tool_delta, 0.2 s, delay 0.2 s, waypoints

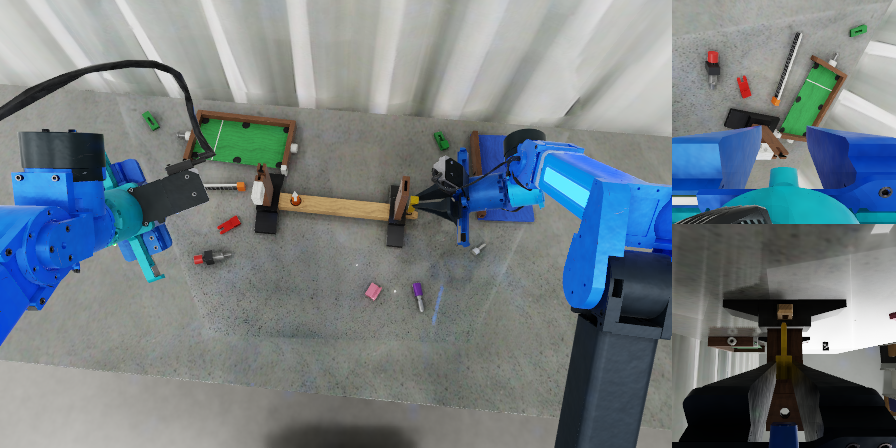R 146 681 323, -86 51 10, -11 0 -99, 13. L -244 516 241, 2 84 54, -34 -50 80, 38. Camera 750, 0 92 38, 100 0 0

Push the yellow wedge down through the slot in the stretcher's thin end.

R503502503500500501487 L500500500500500500499
